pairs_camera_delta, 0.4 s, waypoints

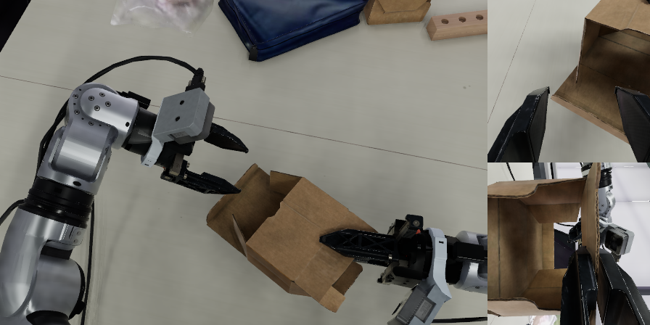R 92 84 518, -98 -14 10, -2 -45 -89, 1. L -10 6 571, 88 34 33, -17 87 -46, 49. Camera 688, 0 -45 -89

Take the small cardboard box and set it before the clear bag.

R: position x=+0 y=-4 z=-3 rotation rx=+0.1 ry=-0.7 rz=+1.2 grip=-1 | L: position x=+3 y=-3 z=-5 rotation rx=+0.2 ry=+0.9 rz=+0.0 grip=-1
